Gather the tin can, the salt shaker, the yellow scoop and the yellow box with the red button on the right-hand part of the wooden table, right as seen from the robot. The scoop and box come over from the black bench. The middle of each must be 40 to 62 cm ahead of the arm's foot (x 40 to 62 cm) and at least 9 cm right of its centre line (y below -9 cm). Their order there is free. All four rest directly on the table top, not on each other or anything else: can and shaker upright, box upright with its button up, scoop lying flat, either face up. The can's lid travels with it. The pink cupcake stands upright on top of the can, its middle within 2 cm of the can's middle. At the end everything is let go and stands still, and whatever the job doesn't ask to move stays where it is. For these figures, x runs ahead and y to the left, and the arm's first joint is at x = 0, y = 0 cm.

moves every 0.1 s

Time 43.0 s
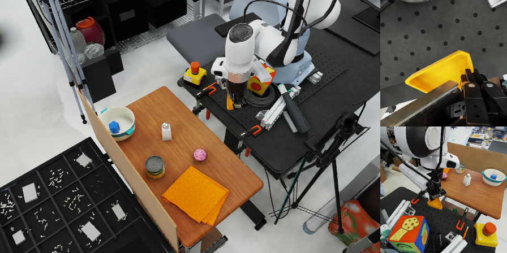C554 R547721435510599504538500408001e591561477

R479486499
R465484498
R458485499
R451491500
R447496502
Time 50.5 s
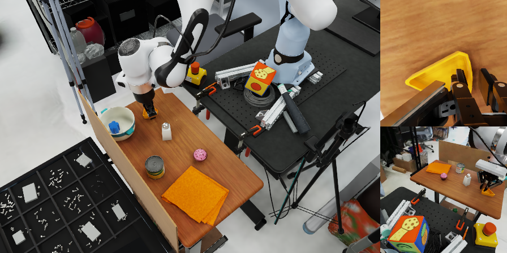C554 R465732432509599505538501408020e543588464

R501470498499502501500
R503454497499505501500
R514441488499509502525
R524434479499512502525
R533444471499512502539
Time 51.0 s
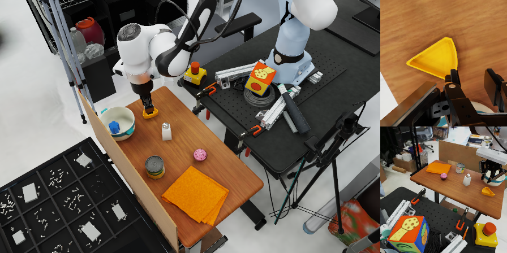C554 R465716428505600502530501405037e550581466

R537456468499512502529
R537468469499511501520
R536479470499511501511
R533486472499510501500
R526492479500508501500
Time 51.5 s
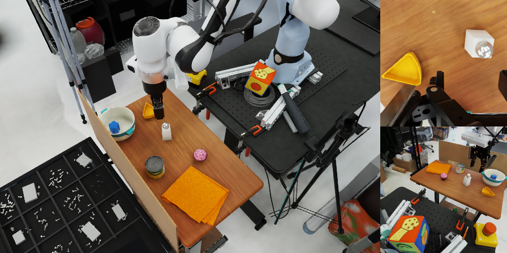C554 R477705414501600501517500401062e562573465

R520500483500507501500
R514506487499506501500
R508507493499504501500
R504511497
R501513499
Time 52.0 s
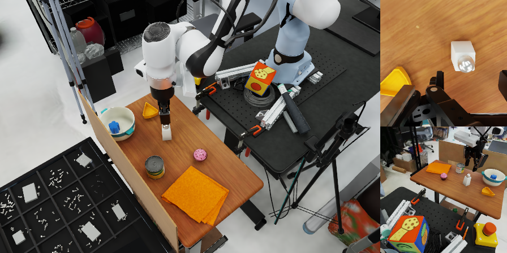C554 R482706410500600500511500401062e564572464

R499514499
R498515499
R497516498
R496514498
R496514498
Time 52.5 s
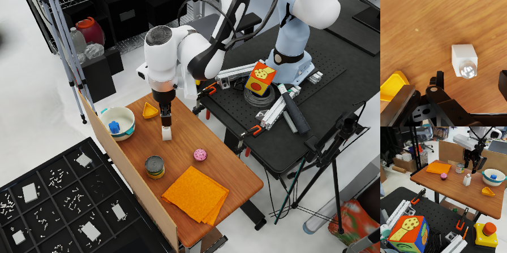C554 R483709410500600500511500401062e563573463

R496514498
R496514498
R496512498
R496510498
R496507498
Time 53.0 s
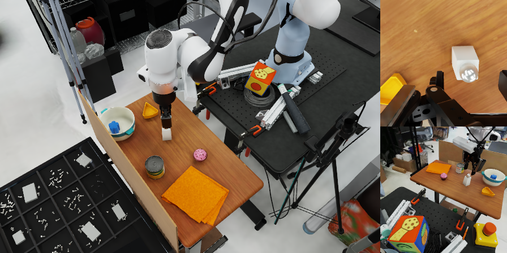C554 R483711410500600500511500401062e562574462

R496506498
R496505499
R496504499
R496502499
R496500499
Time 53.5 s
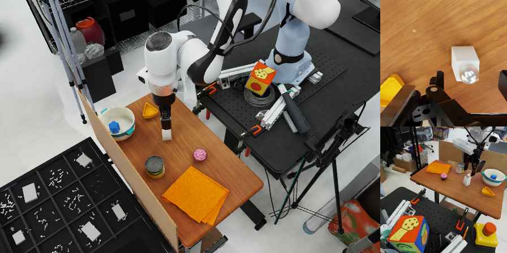C554 R482713410500600500511500401062e561575462

R497499500
hold
hold
hold
hold
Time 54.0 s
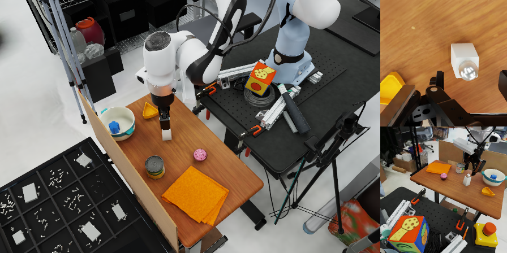C554 R481713410500600500511500401062e560575462

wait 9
R500505499500498500500
R499511498
R499521498
R498529498
R496532498
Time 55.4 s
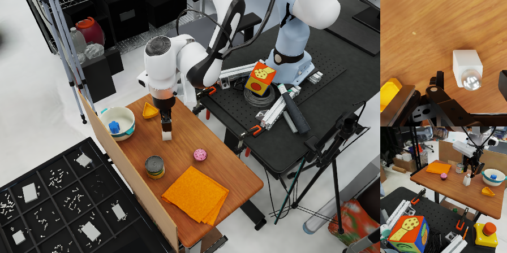C554 R483717410502600501511501401062e559577461

R494531497
R494525497
R493519497
R493512497
R493506497
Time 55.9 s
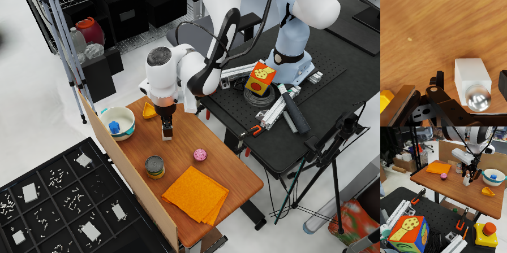C554 R483725411502600501512501401062e555580458

R493503497499499502492
R494502497499499502492
R494502497499499502494
R495502498
R495502498
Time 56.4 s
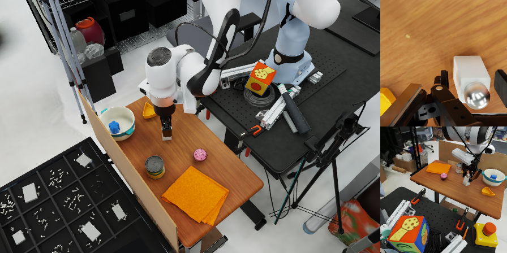C554 R482725410501600500512500401053e555581458

R497502499
R498502500
hold
hold
hold
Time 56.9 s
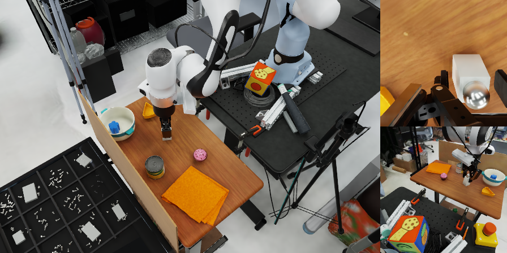C554 R481726410500600500513500401053e554581458

R499499501500500500460
R500499500500500500460
R500499500500500500460
R501499500500500500460
R501500500500500500469
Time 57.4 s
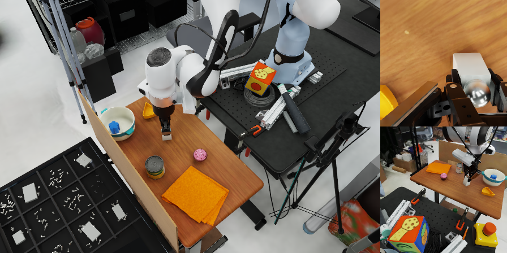C554 R481726410500600500513500401031e554581458

R501500500500500500469
R501500500500500500469
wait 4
R501493500
R501486500
R501480500
R502474500
R503477501
R505482502
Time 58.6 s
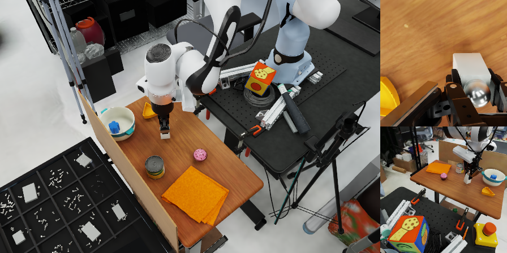C554 R480722409499600499513499401031e556579459

R506488503
R507492504
R507494504
R506494503
R504495502
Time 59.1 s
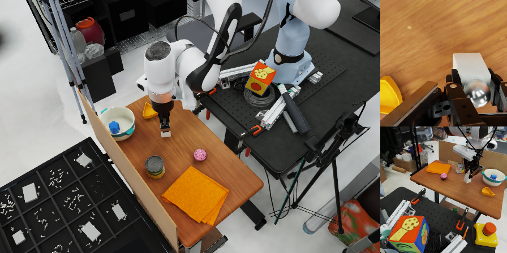C554 R481720409500600500513500401031e557578459

R503496502
R502498501
hold
hold
hold
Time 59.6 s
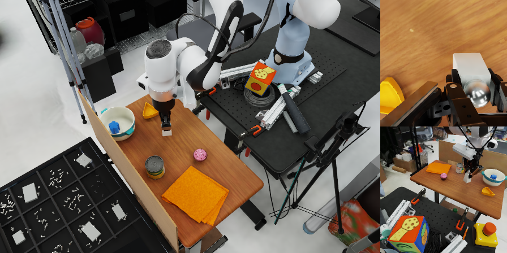C554 R482719410500600500513500401031e558577460

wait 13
R497497501500498500490
R494492503500496500490
R483492512500491500490
R473493522500487500490
R476495522501489500490
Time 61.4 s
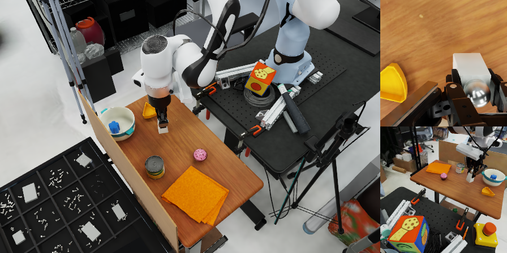C554 R477717413499600499522499402031e557578461

R476502522501490499490
R479508517501491499490
R480512514501492499490
R483513510501493499490
R486515506501495499490
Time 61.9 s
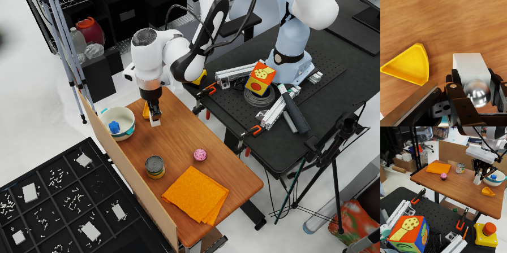C554 R470718421499600499531500405031e553579464

R489515503501497499490
R492515501
R493514500
R493513500
R493513499
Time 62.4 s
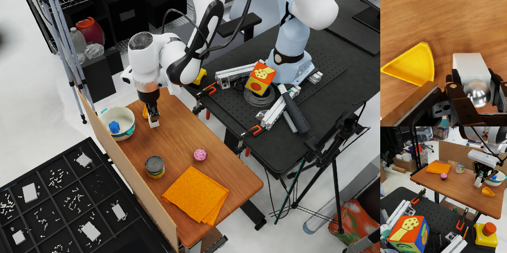C554 R468722422501600500533500405031e550582463

R494513498
R494512498
R495509498
R495507498
R495505498
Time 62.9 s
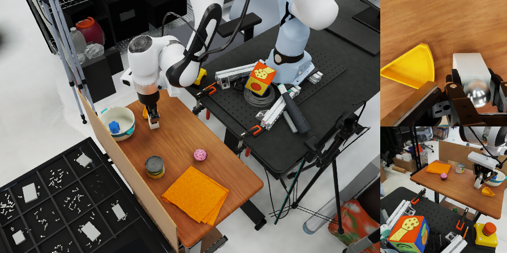C554 R468725422501600500533500405031e549583462

R495504498
R495504498
R495504498
R496504498
R497503499
R498502499
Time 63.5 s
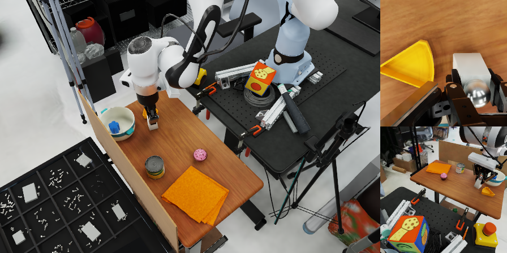C554 R467726422500600500533500406031e548584462

hold
hold
hold
hold
hold
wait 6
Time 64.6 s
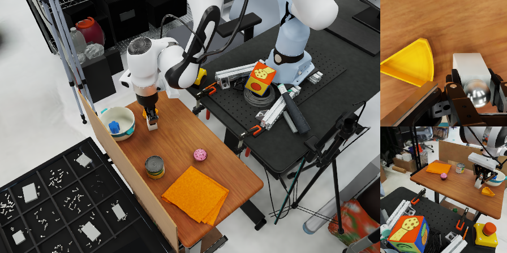C554 R466726422500600500533500406031e548584462

hold
hold
hold
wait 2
R501499501500500500523
R501499501500500500523
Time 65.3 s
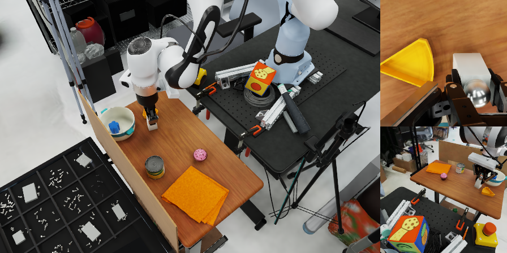C554 R466726422500600500533500406034e548584462

R501499501500500500523
R501499501500500500514
R501499501500500500505
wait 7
R501493500
R501488500
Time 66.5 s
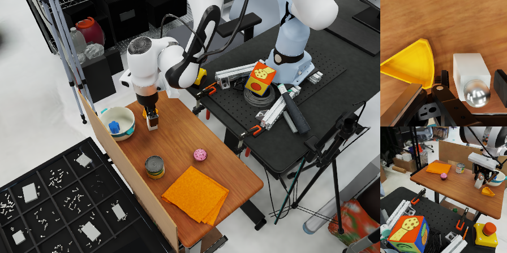C554 R466725422500600500533500406053e548584463

R501473500
R502460500
R504453491500498499500
R507451482500496499500
R509464468500495499513
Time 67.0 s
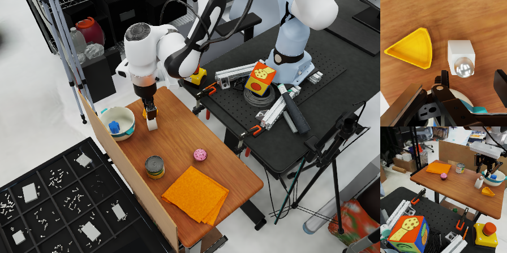C554 R466712419499600499534500406054e554579464

R510477459501494498513
R509489454501494498510
R506500450501494498518
R503506449501495499517
R501511449502495499514
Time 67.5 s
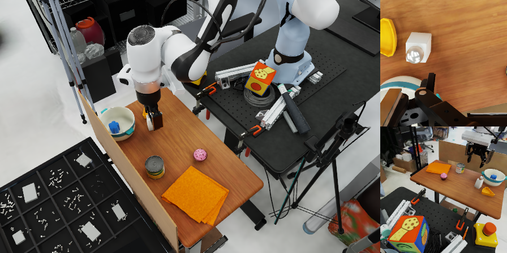C554 R471705403499600499541499409081e556578461

R499517449502495499511
R498520448502495499506
R498522448501495498506
R497524450501495498500
R497524455501496499500
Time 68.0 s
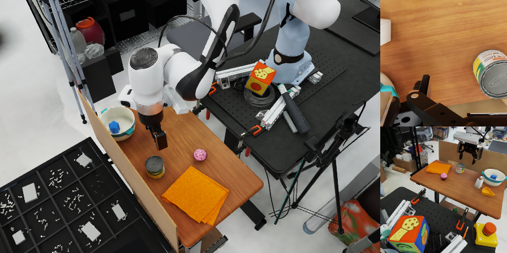C554 R474710386499600499547499412089e554583454

R496523461502496499500
R496520469502497499500
R496518474
R495517478
R496516481501498499500
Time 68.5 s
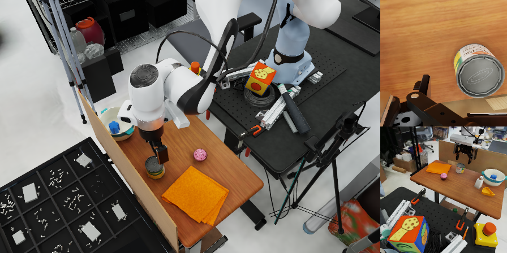C554 R474714378499600499550500414089e551589449

R496516482
R497515484
R497514485
R498514487
R498515488
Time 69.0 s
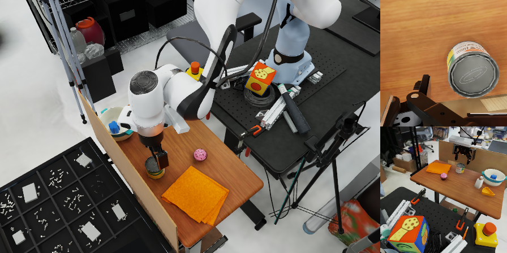C554 R474717375499600499551499414089e550591447

R498515490502499499500
R497513491
R497511492
R497509492
R498508493
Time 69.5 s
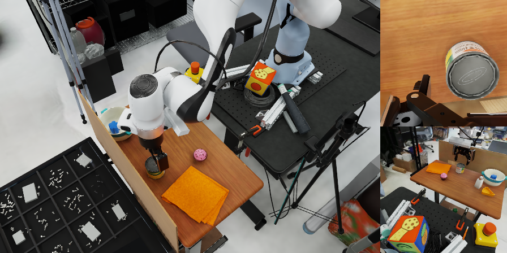C554 R474718374500600499552500414089e549593446

R498508493
R498507494
R498506496
R497503498
R497501501
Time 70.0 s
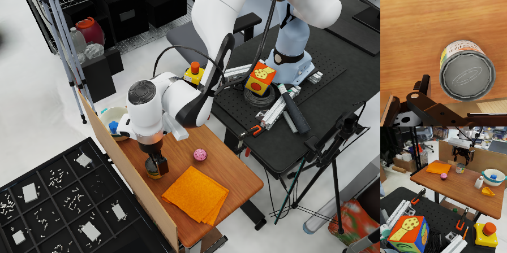C554 R474721372501600500552500415089e548595445

R498499502
R499498502
R501498502
R502498501
R502499501
R502499501
R502499501
R502499502
R502499502
R502499502
R502499501
R502499501
R502499501
R502498501
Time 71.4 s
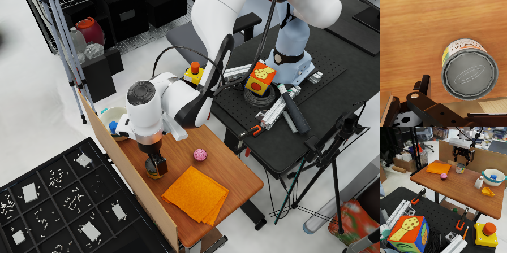C554 R473721372500600501552501415089e548596444

R501498501
R501498501
hold
R499504500
R498510499
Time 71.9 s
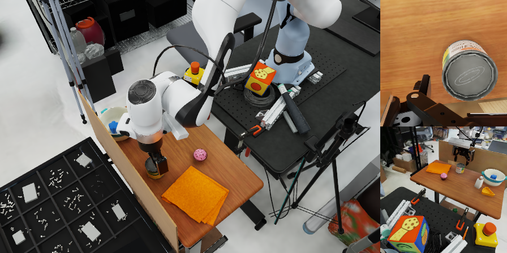C554 R474720373500600501552501415089e548595445

R497519499
R496527498
R495530496
R495531495
R494527494
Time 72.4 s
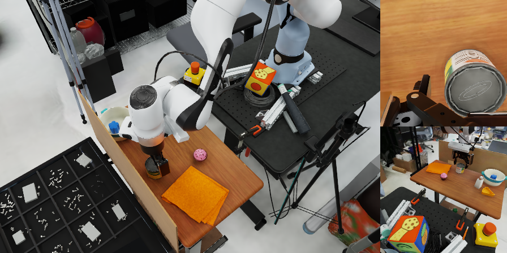C554 R475726374502600502552501415089e547597444

R494523493
R493516493
R492512493
R492509493498500502495
R492508493498500502495
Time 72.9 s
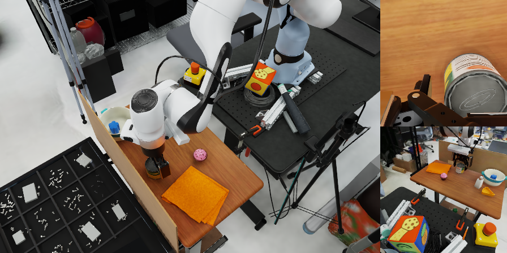C554 R475729374501600502552501415086e547599443

R492508493
R493508494
R494508494
R495506495
R495504496
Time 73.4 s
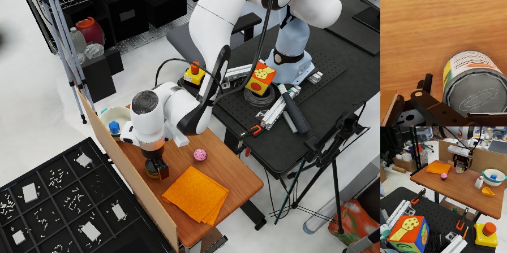C554 R474731373500600500552500415084e546600443

R496501497
R498499498
hold
R501499501500500500460
R502499501501500499460
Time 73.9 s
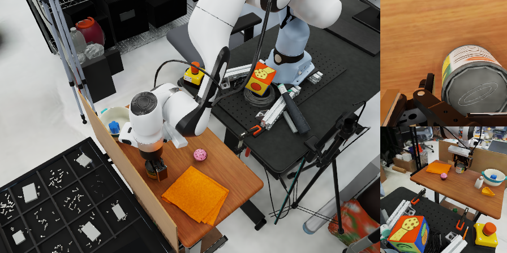C554 R473731372500600500552500415076e546601442

R502499502501500499460
R502499502501500499460
R502500502501500499460
R502500502501500499460
R502500502501500499460
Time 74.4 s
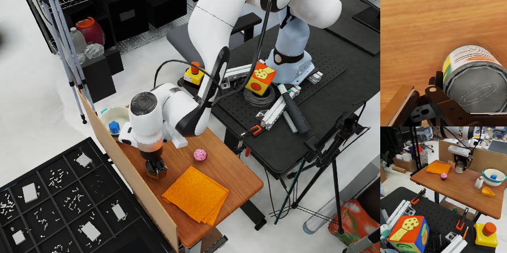C554 R473731372500600500552500415063e546601442

R501500501
hold
hold
hold
R500495500
R500491500
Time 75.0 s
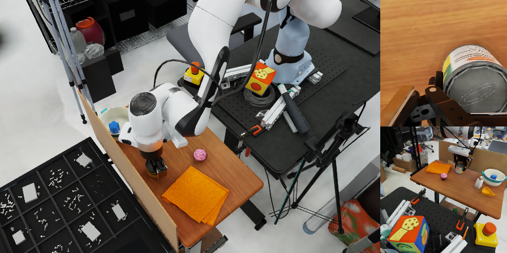C554 R473731372501600501552500415063e546601442

R500480500
R500469500
R501467500
R503468501
R504477501
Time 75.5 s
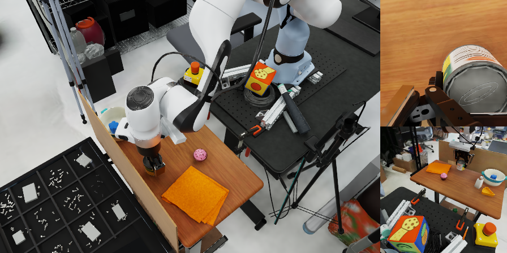C554 R472724372500600501552501414063e547599443

R505486501
R506492502
R506494502
R506495502
R506495502
R506495502
R506495501
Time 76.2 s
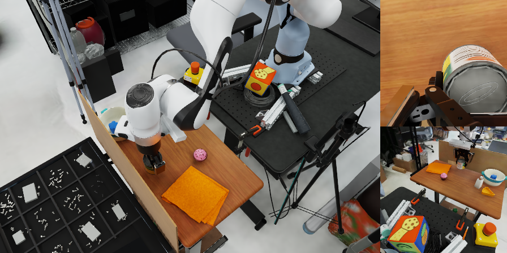C554 R472722372500600502552501415063e548597444

R504496501
R503497500
hold
hold
R499502499
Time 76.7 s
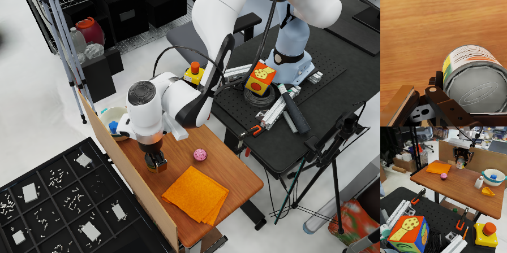C554 R474721373501600501552501415063e548595444

R498502499
R498501498
R497501498
R498501498
R498501498
R499502499
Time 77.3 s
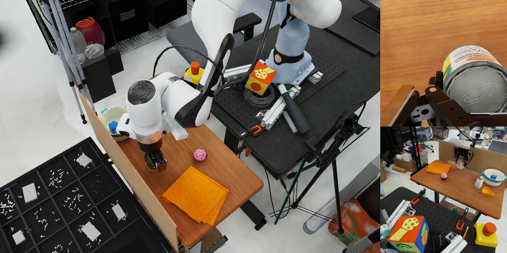C554 R473721373501600501552500414063e548595445

R499502499
R499502499
R499502499
R499502499
R499502499
R499502499
R501496501
R504490504
R513485514
R523481525
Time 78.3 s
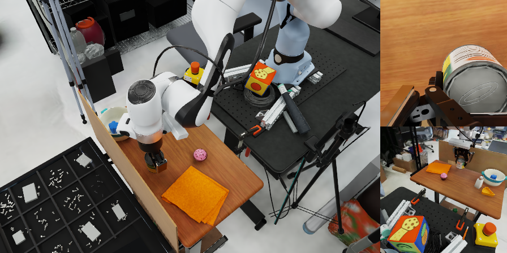C554 R474721373501600500552500415063e549594445

R528479532
R532481541
R534483546
R535486550
R530488542
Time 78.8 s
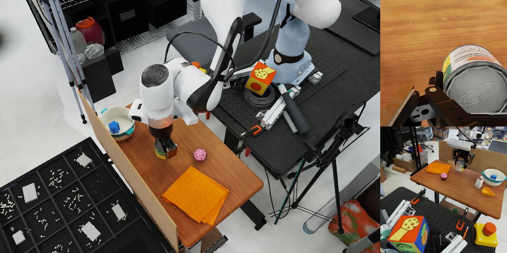C554 R482718385501600500552500415063e554585452

R527490543
R525492545
R524493550
R520493542
R516494544
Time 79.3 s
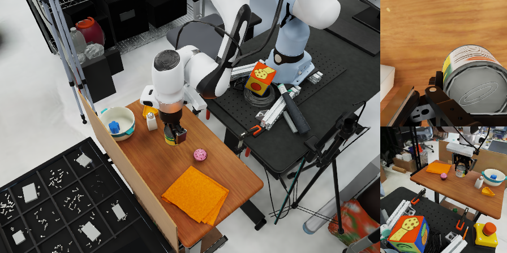C554 R489718400501600501552500415063e558578458

R514495546
R513497550
R510496543
R507498544
R505499544
